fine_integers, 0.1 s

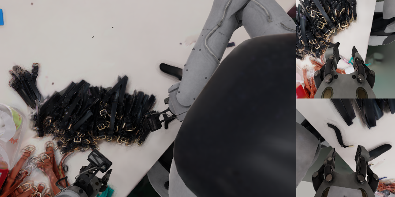R 179 -84 73, 1 1 -100, 87 -49 1, 63. L 252 239 142, 0 -51 -86, -100 0 0, 35. Camera 206 51 931, 9 -12 -99, -79 -61 0
17879,-8365,7285,27156,15791,172,6292,25230,23899,14242,19244,-19241,5245,3490

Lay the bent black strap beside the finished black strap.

16203,-6598,5227,26198,17479,24,6362,25234,23897,14245,19262,-19232,5245,3562
